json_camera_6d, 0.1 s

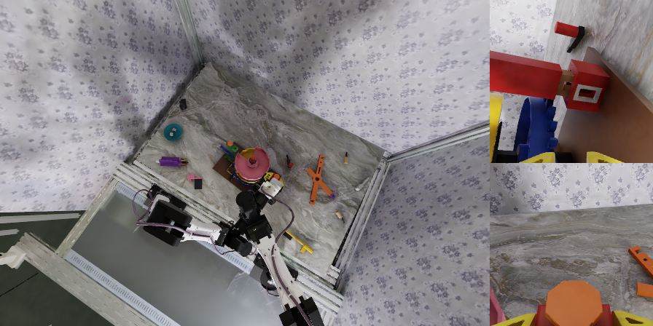R 119 61 732, 59 -69 43, 79 60 -13, 32. L 54 200 841, 63 -68 38, 10 56 82, 13. Camera 942, 0 -23 -97
{"right": {"position": [0.119, 0.061, 0.732], "rotation": [0.166, -0.415, -0.895, 0.792, 0.596, -0.130], "gripper": 0.032}, "left": {"position": [0.054, 0.200, 0.841], "rotation": [0.769, 0.482, -0.420, 0.101, 0.557, 0.824], "gripper": 0.013}}

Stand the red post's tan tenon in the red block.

{"right": {"position": [0.119, 0.062, 0.737], "rotation": [0.165, -0.414, -0.895, 0.793, 0.596, -0.129], "gripper": 0.000}, "left": {"position": [0.054, 0.200, 0.840], "rotation": [0.768, 0.482, -0.421, 0.102, 0.558, 0.824], "gripper": 0.012}}
